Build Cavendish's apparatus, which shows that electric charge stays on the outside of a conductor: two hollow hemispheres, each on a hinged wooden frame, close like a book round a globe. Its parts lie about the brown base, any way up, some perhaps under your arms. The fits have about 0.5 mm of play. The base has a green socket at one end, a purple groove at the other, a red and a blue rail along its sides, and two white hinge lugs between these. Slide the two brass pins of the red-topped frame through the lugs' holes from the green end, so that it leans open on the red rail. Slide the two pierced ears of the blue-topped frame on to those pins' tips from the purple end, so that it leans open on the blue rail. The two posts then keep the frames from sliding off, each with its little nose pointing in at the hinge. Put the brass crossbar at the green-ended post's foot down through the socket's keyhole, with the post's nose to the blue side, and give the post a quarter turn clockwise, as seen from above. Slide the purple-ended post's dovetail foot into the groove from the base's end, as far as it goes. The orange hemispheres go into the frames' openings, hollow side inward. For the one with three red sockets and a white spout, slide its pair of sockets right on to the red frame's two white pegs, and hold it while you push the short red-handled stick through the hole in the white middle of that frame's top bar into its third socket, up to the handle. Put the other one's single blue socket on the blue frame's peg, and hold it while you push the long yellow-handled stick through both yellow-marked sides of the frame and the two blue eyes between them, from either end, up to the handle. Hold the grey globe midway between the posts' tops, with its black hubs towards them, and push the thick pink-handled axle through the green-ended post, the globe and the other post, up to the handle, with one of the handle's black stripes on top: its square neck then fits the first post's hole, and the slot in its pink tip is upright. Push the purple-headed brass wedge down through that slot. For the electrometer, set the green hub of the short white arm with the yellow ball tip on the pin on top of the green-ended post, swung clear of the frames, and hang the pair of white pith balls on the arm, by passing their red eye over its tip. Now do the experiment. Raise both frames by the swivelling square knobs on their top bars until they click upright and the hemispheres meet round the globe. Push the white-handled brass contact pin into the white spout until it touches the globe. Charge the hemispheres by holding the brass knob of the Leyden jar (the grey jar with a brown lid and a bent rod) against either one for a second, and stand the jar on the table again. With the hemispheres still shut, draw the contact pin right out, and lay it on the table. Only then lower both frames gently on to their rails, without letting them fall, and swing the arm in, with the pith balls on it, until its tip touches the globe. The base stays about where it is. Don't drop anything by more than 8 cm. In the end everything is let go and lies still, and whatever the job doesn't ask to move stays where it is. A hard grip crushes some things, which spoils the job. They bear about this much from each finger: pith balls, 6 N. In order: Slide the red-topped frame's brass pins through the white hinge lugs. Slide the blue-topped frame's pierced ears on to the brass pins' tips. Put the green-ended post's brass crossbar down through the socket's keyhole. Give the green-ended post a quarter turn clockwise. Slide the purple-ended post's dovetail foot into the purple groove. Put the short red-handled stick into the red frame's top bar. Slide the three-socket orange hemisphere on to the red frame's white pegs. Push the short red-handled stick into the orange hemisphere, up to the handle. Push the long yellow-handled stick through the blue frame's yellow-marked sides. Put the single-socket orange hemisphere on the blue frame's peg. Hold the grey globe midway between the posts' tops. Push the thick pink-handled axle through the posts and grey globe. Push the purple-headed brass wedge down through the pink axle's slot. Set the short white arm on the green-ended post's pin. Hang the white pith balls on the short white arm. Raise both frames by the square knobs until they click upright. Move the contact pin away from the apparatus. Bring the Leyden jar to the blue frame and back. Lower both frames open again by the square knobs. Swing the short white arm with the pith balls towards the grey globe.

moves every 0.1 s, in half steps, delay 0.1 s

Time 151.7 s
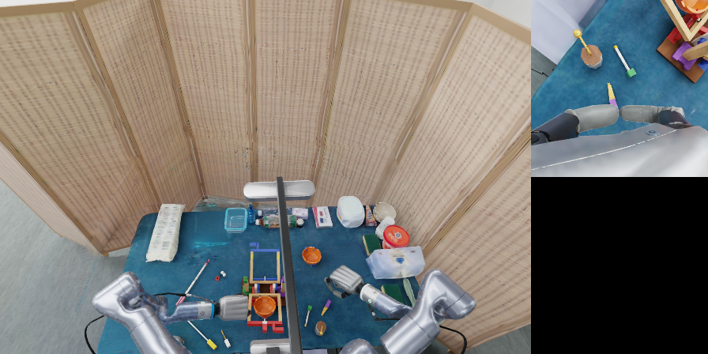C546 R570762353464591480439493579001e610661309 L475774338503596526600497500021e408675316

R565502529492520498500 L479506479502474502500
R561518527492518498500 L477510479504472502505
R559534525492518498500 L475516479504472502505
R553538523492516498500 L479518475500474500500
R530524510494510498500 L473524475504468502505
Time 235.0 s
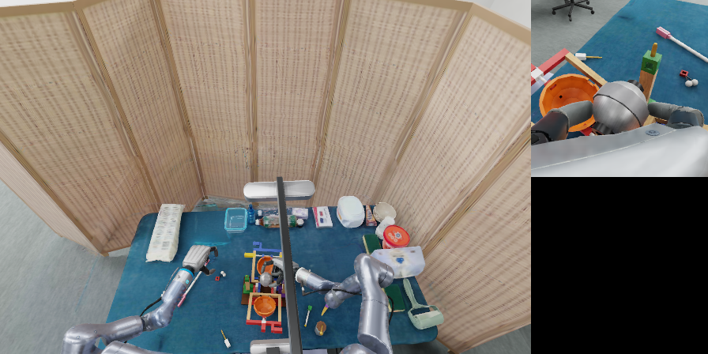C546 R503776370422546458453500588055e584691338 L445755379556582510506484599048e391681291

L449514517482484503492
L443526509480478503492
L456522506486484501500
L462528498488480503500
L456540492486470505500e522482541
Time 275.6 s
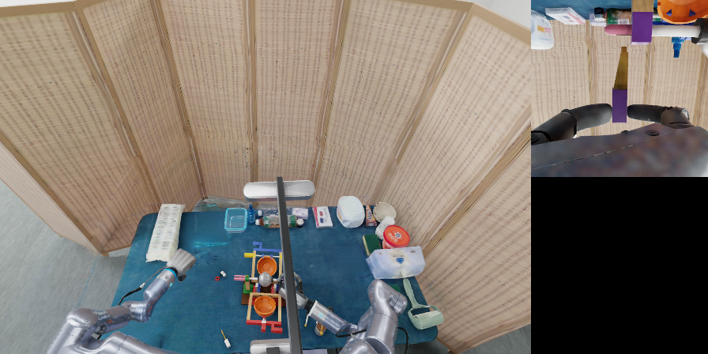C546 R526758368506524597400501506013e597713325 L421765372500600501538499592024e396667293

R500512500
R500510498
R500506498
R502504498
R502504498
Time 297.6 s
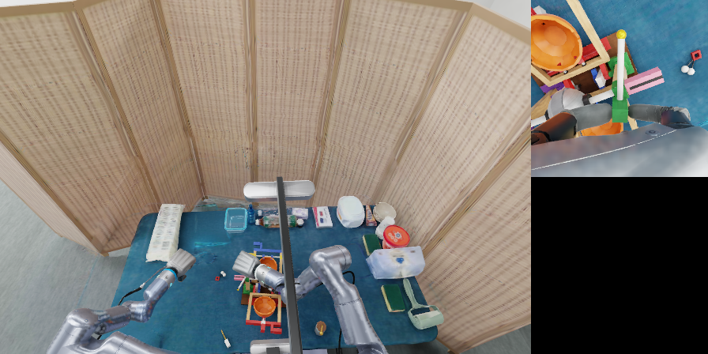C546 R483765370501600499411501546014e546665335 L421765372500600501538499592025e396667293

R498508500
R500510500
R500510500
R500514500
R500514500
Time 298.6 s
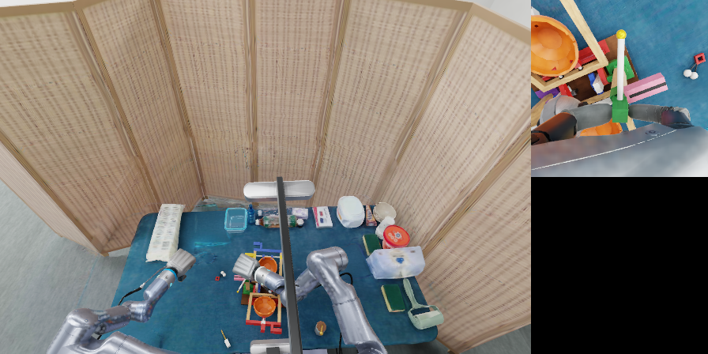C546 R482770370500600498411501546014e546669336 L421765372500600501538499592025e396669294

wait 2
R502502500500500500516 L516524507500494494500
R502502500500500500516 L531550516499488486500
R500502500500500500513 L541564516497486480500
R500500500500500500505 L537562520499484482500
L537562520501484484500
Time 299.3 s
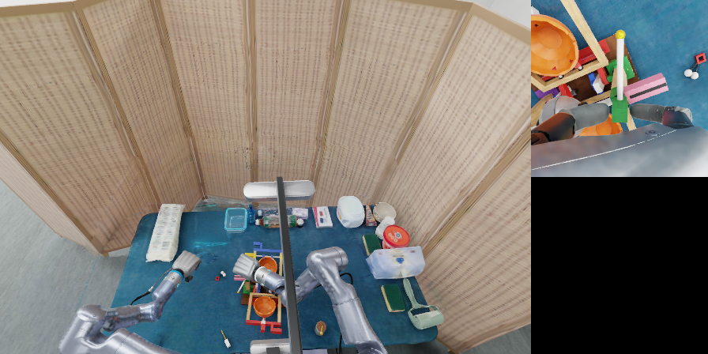C546 R483770370500600498411501546020e546669336 L427776375511599501529496596025e395679299

L539560520501484484500
R502486500 L539562518499484482500
R502470500 L539562520499484482500
R502460502 L537562520499486484500
R518466501500504500500 L539558522501486484500
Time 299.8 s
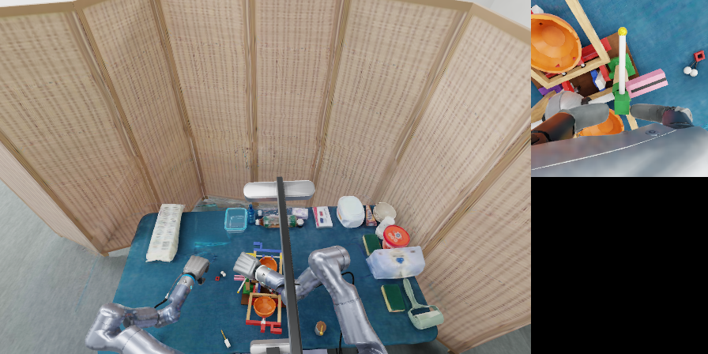C546 R484766371500600499411501546020e548665335 L436792380525597502515494599025e398698306

R534474502500506500500 L537560522501484482500
R544478502500508500500 L537560520501484482500
R558478507500510500500 L521536513501490490500
R568478505500512500500 L508510504
R570480506500512500500 L498498504
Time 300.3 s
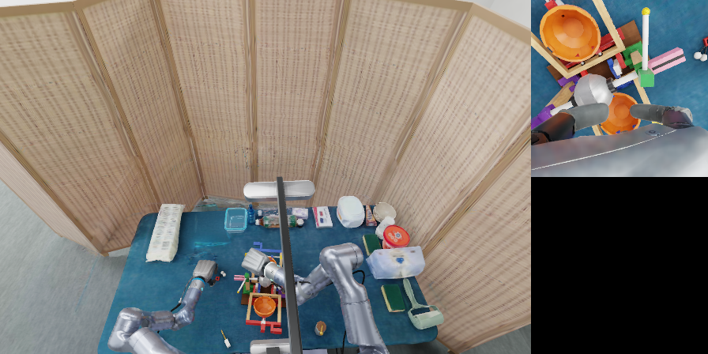C546 R496760371500600498415501553021e555659333 L443802383535593506505492600025e403711308

R568482505500512500500
R570482508502512500500
R570482506502512500500
R570484506500512500500
R572484506500512500500
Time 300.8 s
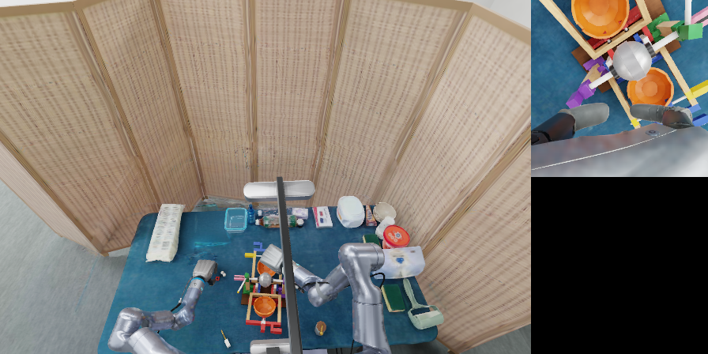C546 R513755372500600499421501561021e566654331 L443802384535593506505492600025e403711308

R572484506500512500500
R572488506500512500500
R572492506502512500500
R572496504500512500500
R572500506500512500500
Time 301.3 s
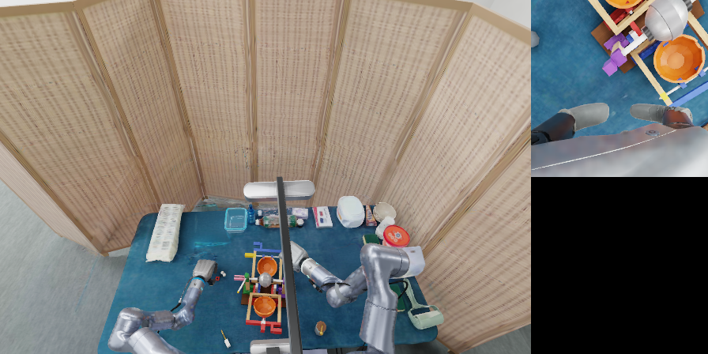C546 R531753374499600499428500569021e578651326 L443802384535593506504492600025e403711308

R574502506500512498500
R572506504500512498500
R570510504500512500500
R572514504500512500500
R572514508502512498500
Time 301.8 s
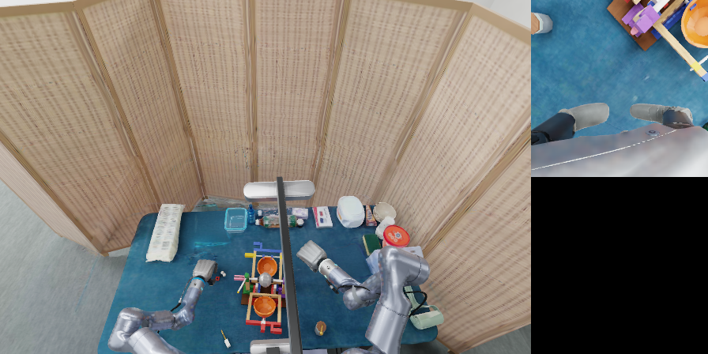C546 R551755375500600499437501577021e589652323 L443802384535593506504492600025e403711308

R570516508502512498500
R570520506500512500500
R570520506500512500500
R572518506502512498500
R570518506502512498500
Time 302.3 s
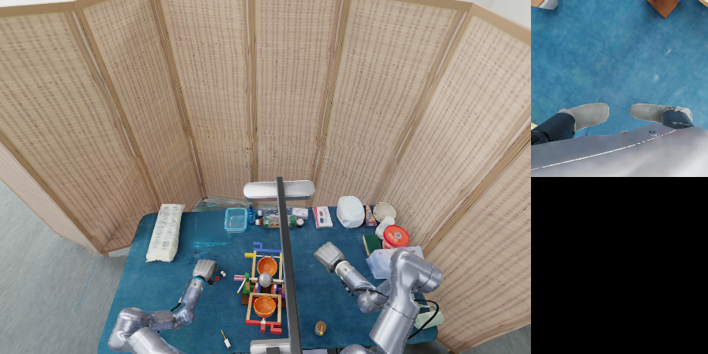C546 R566759377500600500444500583021e595656321 L443802384535593506504492600025e403711308

R564520505500512500500
R540514504500506500500
R532510502500504500500
R530510502500504500500
R534510502500506498500
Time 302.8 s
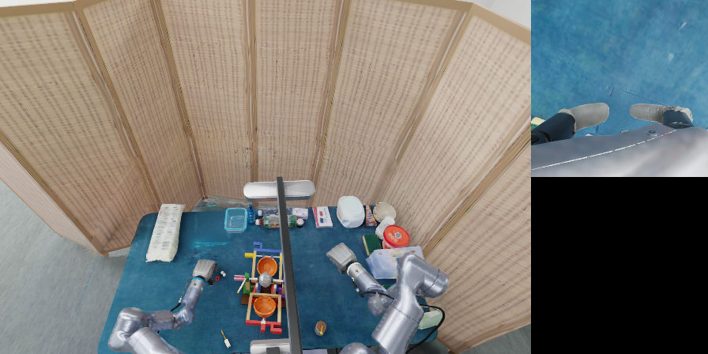C546 R578763377500600500450500587021e599659320 L443802384535593506504492600025e403711308

R526508501
R520506501500504500500
R518506501
R514504501
R514504501500502500500
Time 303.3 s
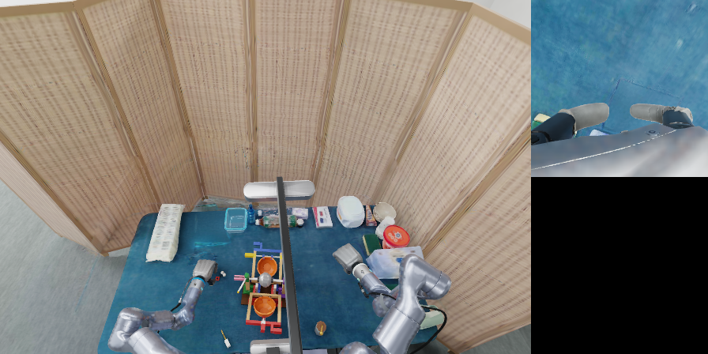C546 R583764378500600500453500588021e601660319 L443802384535593506504492600025e403711308

R514504501
R514506501500502500500
R508504500
hold
hold
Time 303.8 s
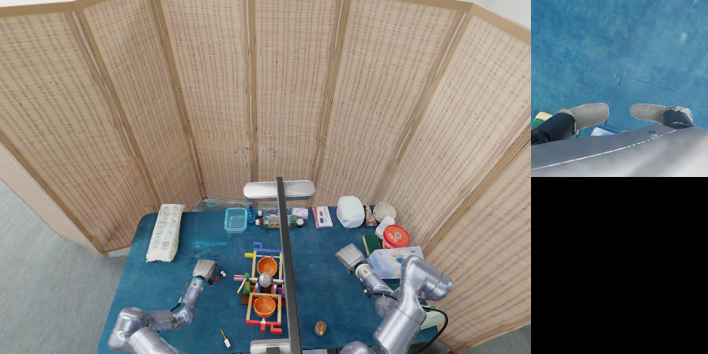C546 R585765378500600500454500589021e602661319 L443802384535593506504492600026e403712308

hold
L502506500
L504512500
L506514500
L506514500
L506514498
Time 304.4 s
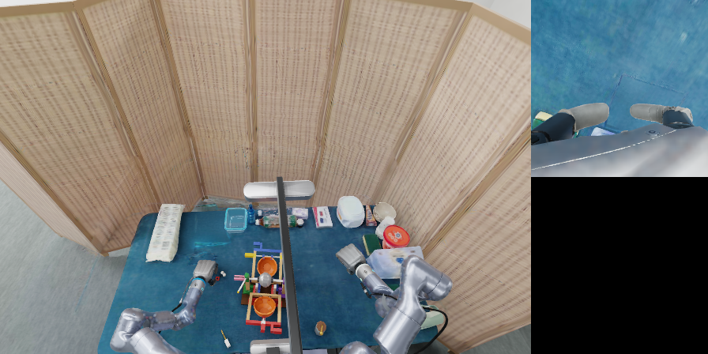C546 R585765378500600500454500589021e602661319 L444804384535593506504492600026e404714308

L508516498
L508516498
L506512498
L504512498
L506514498
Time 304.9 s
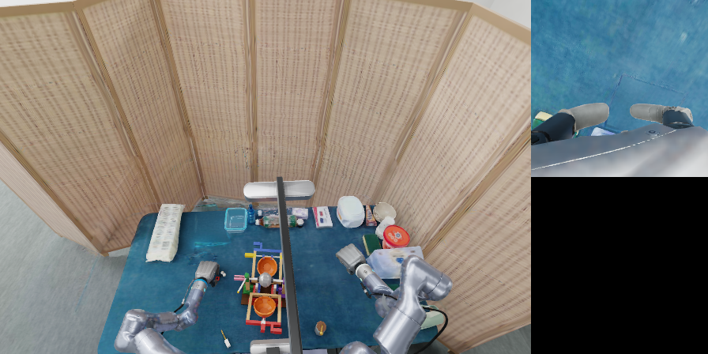C546 R585765378500600500454500589021e602661319 L445807385535593506504492600026e406716309

L506516496
L506512496
L502508498
L500506498
L500506498
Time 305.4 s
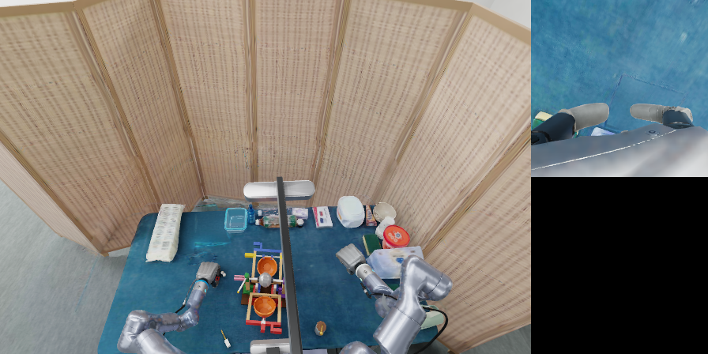C546 R585765378500600500454500589021e602661319 L445809385535593506504492600026e407718309

L502508496
L502508496
L502506496
L500500500
hold
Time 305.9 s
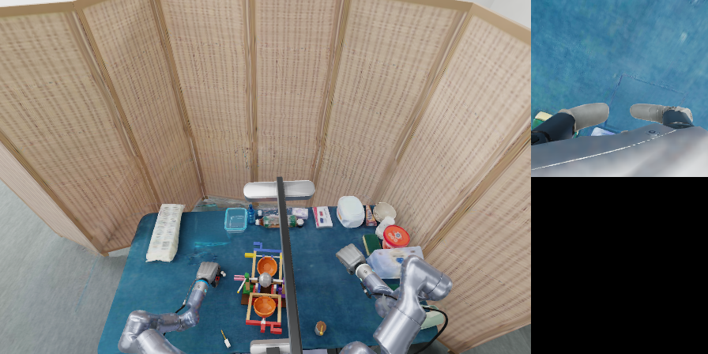C546 R585765378500600500454500589021e602661319 L445809385535593507504491600026e407718309

L500500498
hold
hold
L500500498502500500488
L500500498502500500488
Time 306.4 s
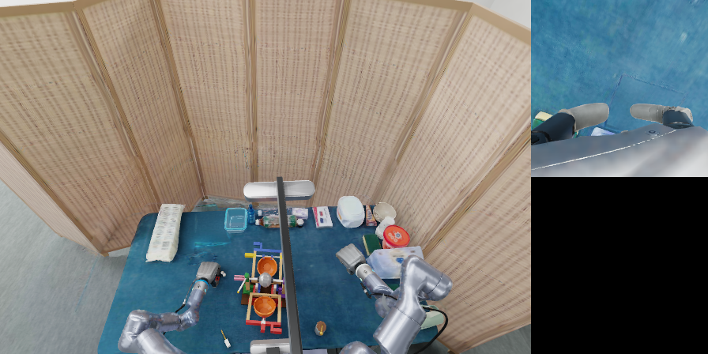C546 R585765378500600500454500589021e602661319 L445809385535593507504491600021e407718309

L500500498500500500494
hold
hold
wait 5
L500500500500500500507
L500500500500500500507
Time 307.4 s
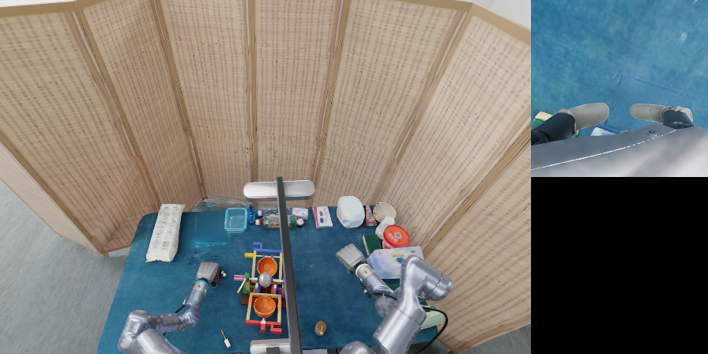C546 R585765378500600500454500589021e602661319 L445809385535593507504491600018e407718309

L500500500500500500496
L500500500500500500495
hold
hold
hold
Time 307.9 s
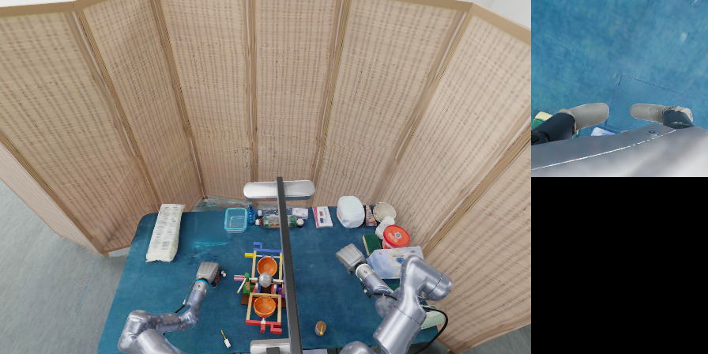C546 R585765378500600500454500589021e602661319 L445809384535593506504492600017e406716309

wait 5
L500478500
L500456500
L500442504
L502440504
L502464504
L502486504
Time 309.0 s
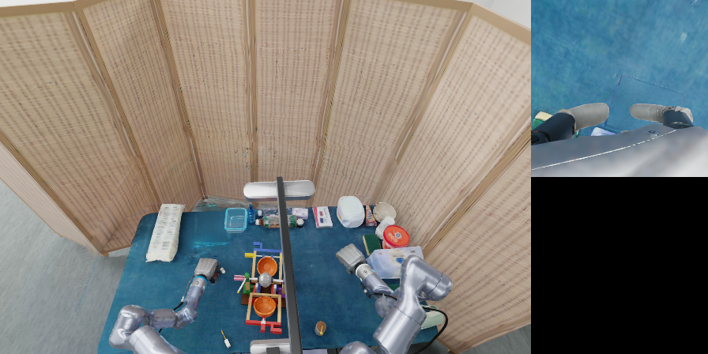C546 R585765378500600500454500589021e602661319 L445798385535593507504491600017e403709309

hold
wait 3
L504470492508510508500
L511440485515522519500
L511426483519526523500
L511428481519526523500
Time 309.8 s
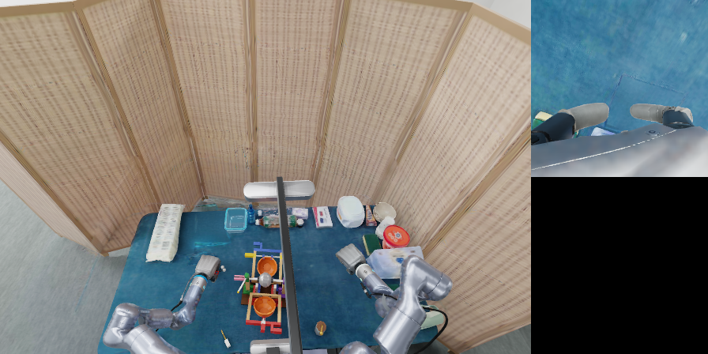C546 R585765378500600500454500589021e602661319 L447788383526596511518484597017e401703309

L511428479519526523500
L511430479517526523500
L511434481517526523500
L511438481519526523500
L511446481519526523500
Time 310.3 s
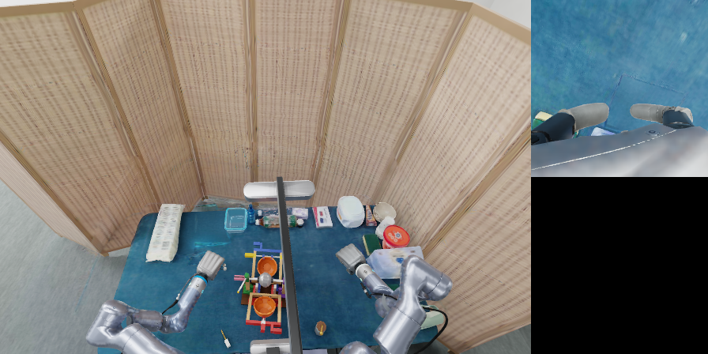C546 R585765378500600500454500589021e602661319 L451771378509597523545475586017e398691306

L509452480517526523500
L509460480517526523500
L511464479519526523500
L509472478519526523500
L509476480517526523500
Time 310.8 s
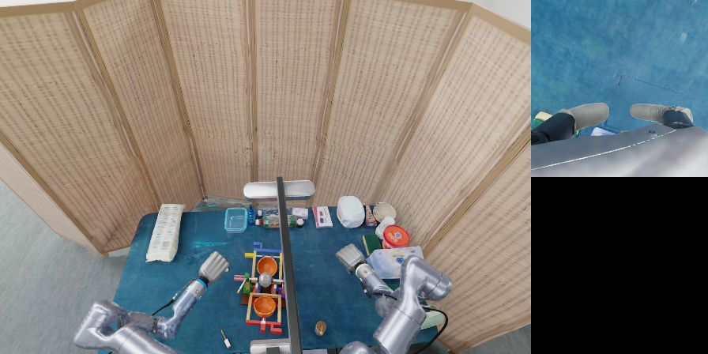C546 R585765378500600500454500589021e602661319 L454760373497592539569474567017e396683304

L509482480517526523500
L511484481517526523500
L509488480519526525500
L507490482519526525500
L509490482517526523500
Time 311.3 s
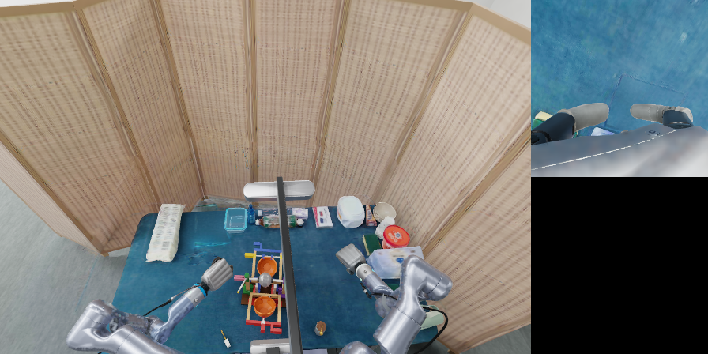C546 R585765378500600500454500589021e602661319 L458756368490583555588481544017e396679302

L507488482519526523500
L509488482519526525500
L509488482519526525500
L511488483517528523500
L509490482517526525500
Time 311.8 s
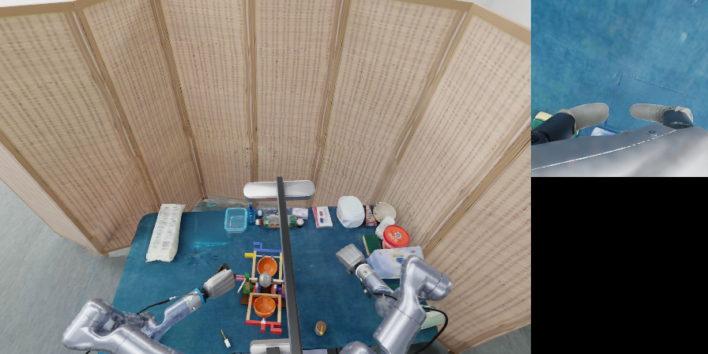C546 R585765378500600500454500589021e602661319 L461752364489568572598497517017e397674302

L509490482519526525500
L511492481519526523500
L509498482519526523500
L509502482517526525500
L509508482517528525500
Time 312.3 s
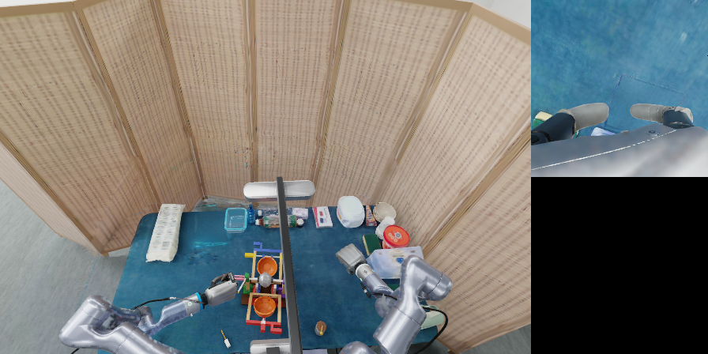C546 R585765378500600500454500589021e602661319 L464750359494555583599515497017e399670302

L511510483519528525500
L509518484519526525500
L511524483517526523500
L509532482517526523500
L511536481519526523500
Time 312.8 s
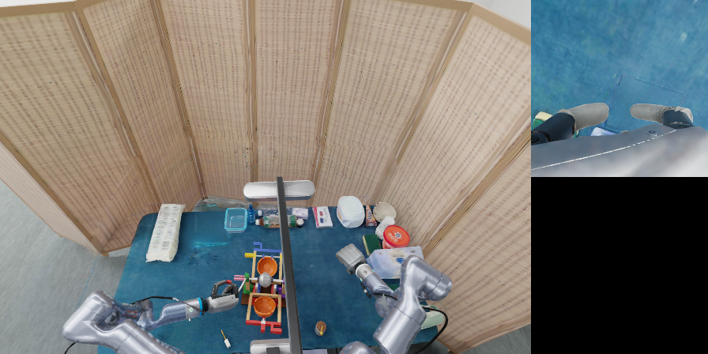C546 R585765378500600500454500589021e602661319 L467754355506539592590538478017e401669304

L511542481517526525500
L513546481517526525500
L511546483517526523500
L509544484513522519500
L507532488509516514500
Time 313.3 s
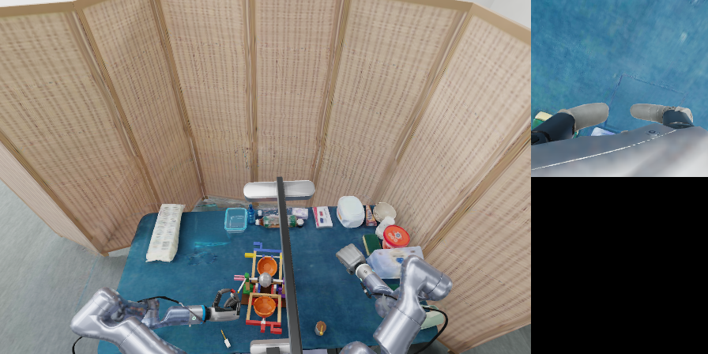C546 R585765378500600500454500589021e602661319 L470765350521527594573560467017e401674308

L508526494505512510500
L508522500506510508500
L508520502506508506500
L506518502504506504500
L508514502504506504500
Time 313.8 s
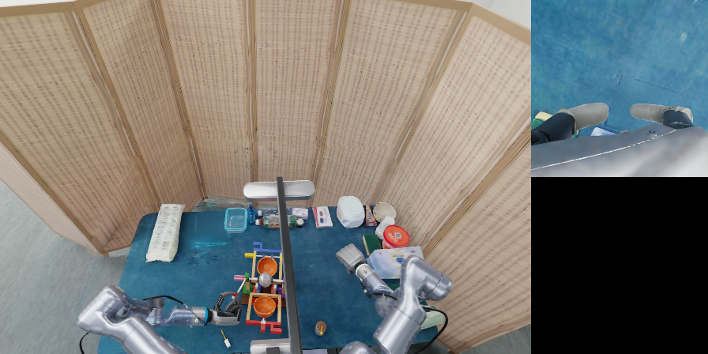C546 R585765378500600500454500589022e602661319 L471770350526524594567565465017e402677311

L506514502504506504500
L508514502504506504500
L506512502504504504500
L504506502
hold
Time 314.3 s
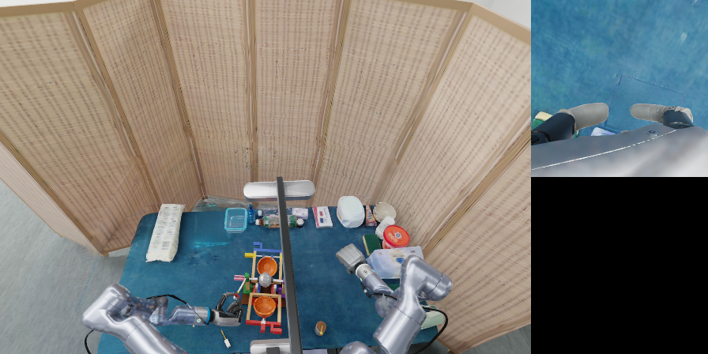C546 R585765378500600500454500589022e602661319 L473772351528522593563569464017e403679312

hold
hold
L500504500504500500500
L498506500510498501500
L498506500506496500500
hold
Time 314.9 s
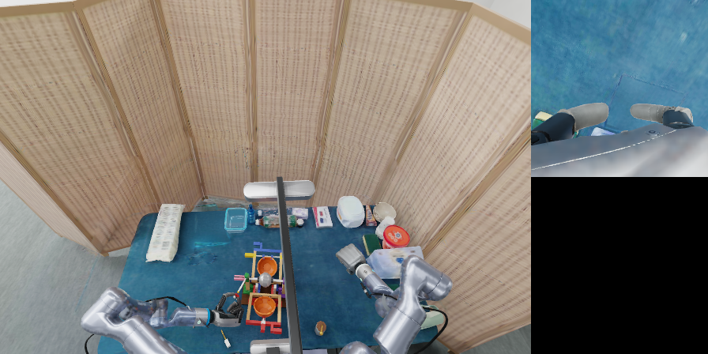C546 R585765378500600500454500589022e602661319 L472773351527518594563570468017e401681311

hold
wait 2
L504500504
L505500510
L504500508500502498500
L502500508
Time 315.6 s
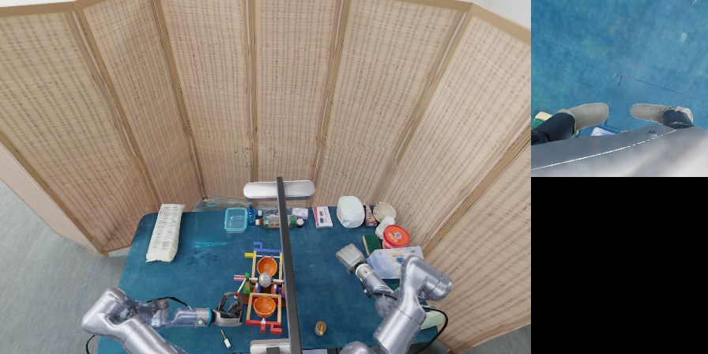C546 R585765378500600500454500589022e602661319 L473773352527518594564570468017e401681311

L502500504
L504500504
L504500506
L502500506
L502500506
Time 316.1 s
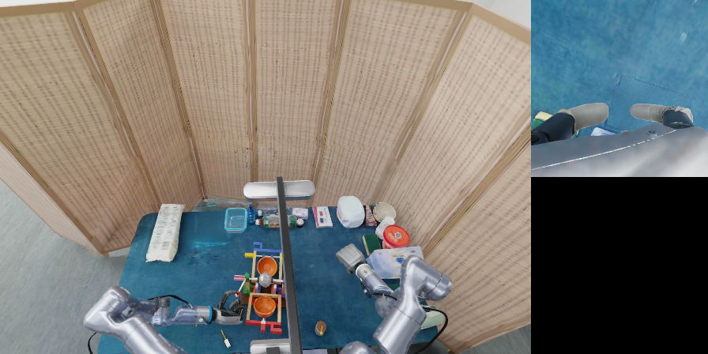C546 R585765378500600500454500589022e602661319 L474773354528518594564570467017e402682312

L502500506
L504500508
L505500510
L507498514
L503498512
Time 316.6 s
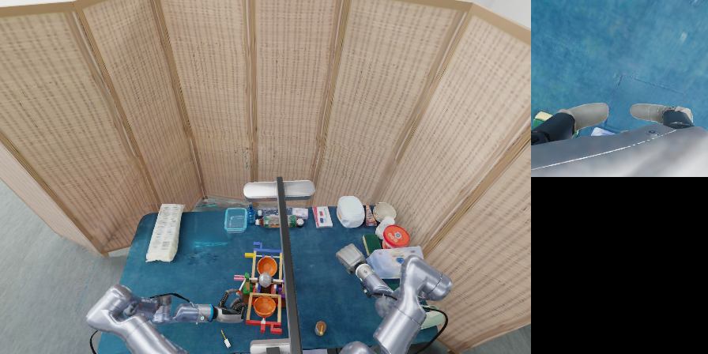C546 R585765378500600500454500589022e602661319 L475773356528518594564569467017e403682313

L503500512
L505500512
L505498510
L505498512
L507500514
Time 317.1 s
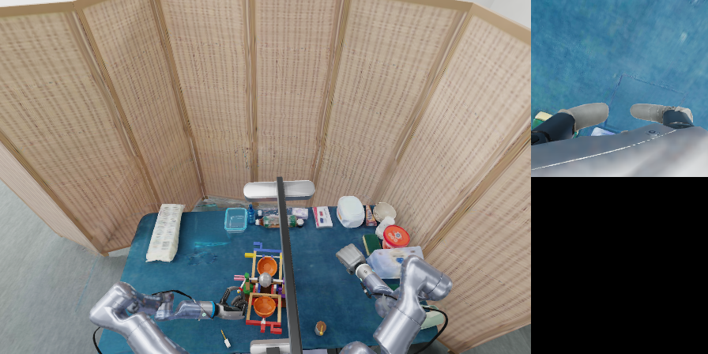C546 R585765378500600500454500589022e602661319 L476773358528519594564570467017e405682315

L507500512
L505498510
L505498512
L503498510
L502500504
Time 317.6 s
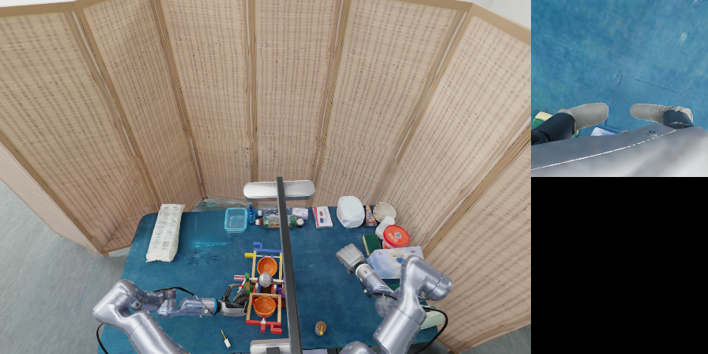C546 R585765378500600500454500589022e602660318 L477773360528518594564570467017e406682316

hold
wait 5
R487478487504486494500 L500500500500500500515
R471454475506470490500 L500500500500500500515
R463442470507464488500 L500500500500500500508
R467444470507462488500
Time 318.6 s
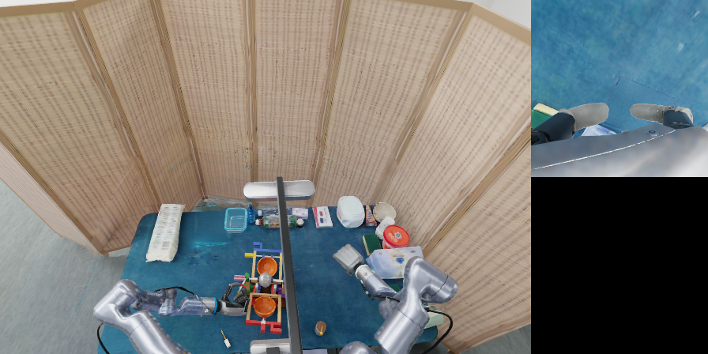C546 R579756373505600505437500578022e601654313 L477773361528518594564570467023e405682315

R466448468507462488500 L493494476500498500500
R468448468509462486500 L486488451498496498500
R466454468509462488500 L487484471485488489500
R468458468509464488500 L496480504477482483500
R468466468507464488500 L503474522477482481500
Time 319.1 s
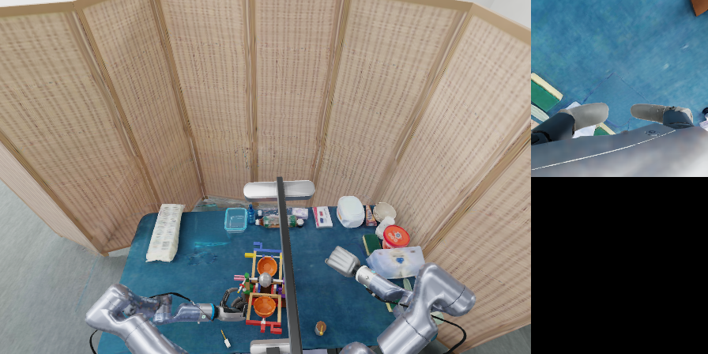C546 R571746366512598513417502556022e600645305 L476770356522525594571562467023e404680313

R463470470507462488500 L503478524475480481500
R465478470509462486500 L503478528477480481500
R465482470509462486500 L503480526477482481500
R466490468509462488500 L501480526477482481500
R465494470509462488500 L501478526477480481500
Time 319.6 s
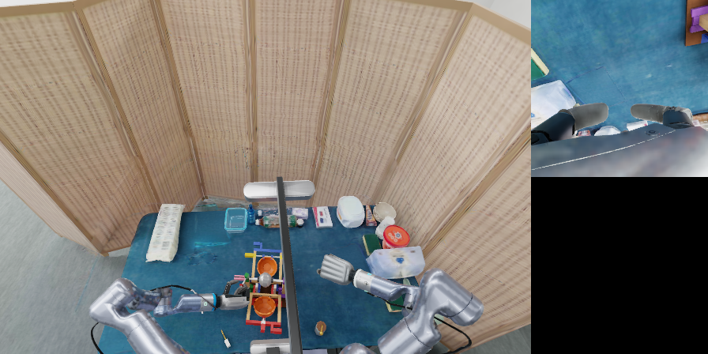C546 R561740357516595526403510522022e597641300 L477765363511546588588537470023e407677316

R465500470507464488500 L503478526475480481500
R465502470509464488500 L503478526475480481500
R463504470509462488500 L503480528477480481500
R461506470506462490500 L503484528477480481500
R461506470508462490500 L505484528477482481500
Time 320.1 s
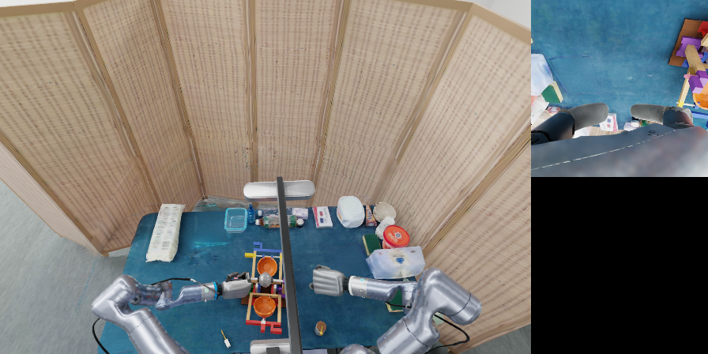C546 R553741350515592536402518494022e596640301 L477761369505563578597516480024e408676317

R463506470509462488500 L505486526477482481500
R462506468507462488500 L505488526477480479500
R461506470507460488500 L507492526475480479500
R462508468507460488500 L507494526475480481500
R461508470509462488500e494500506 L505494526477480481500
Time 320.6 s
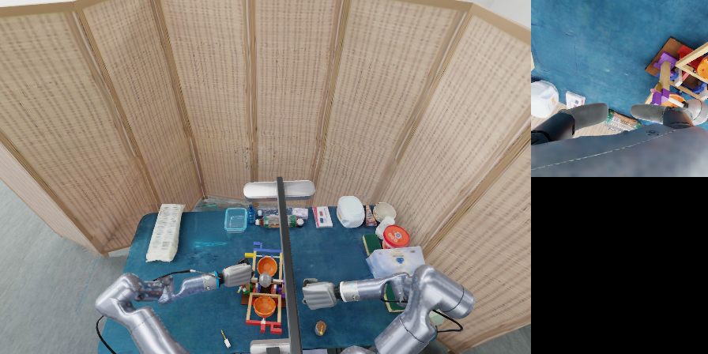C546 R544743343510588546412529464022e593640303 L478758375505578562600495497024e410676319

R461512470509462488500e494502510 L505498526477480481500
R461514470509462488500 L505500526475480481500
R462520468507462488500 L507500526475482481500
R462524468507462488500 L505502526477482481500
R462532468509462488500 L505504526477480481500
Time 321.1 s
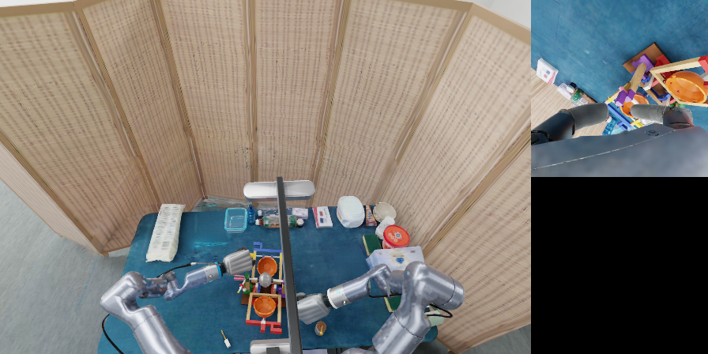C546 R534748334501584555434542438022e589641310 L480758382512590542595478521024e411679321

R462536468508462490500 L505504526475480481500
R464544468507462488500 L505504526475480481500
R464552468507462488500 L503504528477480481500
R463556470506462490500 L505504524477480481500
R465560472506464490500 L505504524477482483500
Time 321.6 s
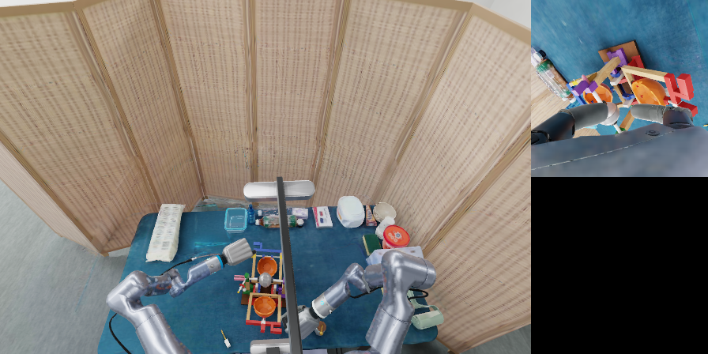C546 R525761326490581558461551423022e580646321 L481759389523594524584468544024e413681322

R475542483506476492500 L503502516485488489500
R475542481506476492500 L501502516487488489500
R471552477506470492500 L505504518481484485500
R477542479504476494500 L503504516485488489500
R475542481504476492500 L503506516485488487500
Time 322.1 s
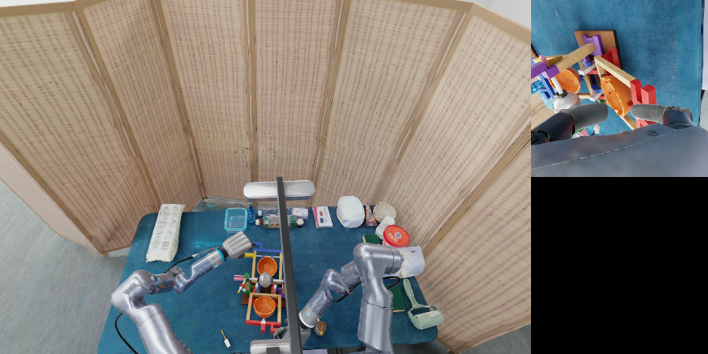C546 R519771321483579559480556419022e570653330 L481760393531594514576467557024e414683324

R469552478506470490500 L503510520479484485500
R475542481504476494500 L503508516485488489500
R490518492502490498500 L503508518485488487500
R498504500 L505512522477482483500
L503518526475480481500
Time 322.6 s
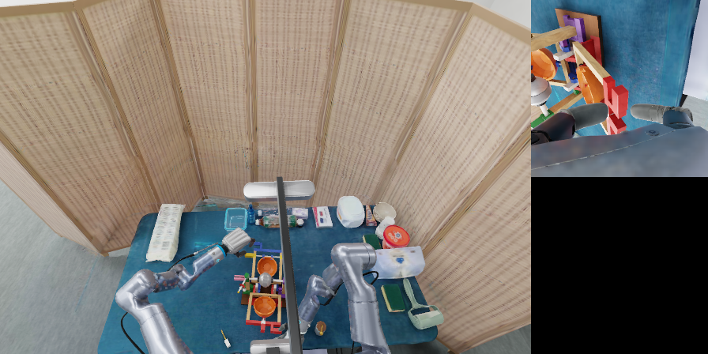C546 R515778319479578559494559419022e561658334 L482763397542590503562469572024e416685325

L507518524475480481500
L503522526475480483500
L505522526475480481500
L503526526475480481500
L505528526475480481500
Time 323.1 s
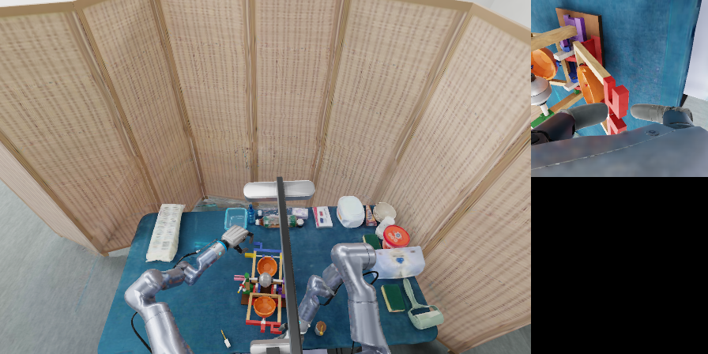C546 R515779319478578559494559419022e560658334 L483768405561579491540479589024e420691328

L505528526475480481500
L505528526475480481500
Re490496497 L503528526475482483500
Re490496497 L503528526475482483500
L501520516486490491500
